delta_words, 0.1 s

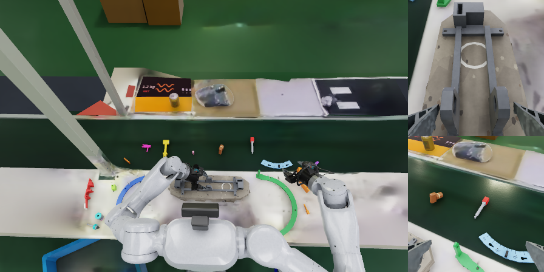R 375 1007 465, -30 59 75, 93 0 37, 82. L -16 1227 474, 69 72 -4, -4 -1 -100, 66. Camera 1317, -2 85 53, 100 2 0

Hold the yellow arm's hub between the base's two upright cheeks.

L left 6 up 5 away 1 tipaway 0 open 1
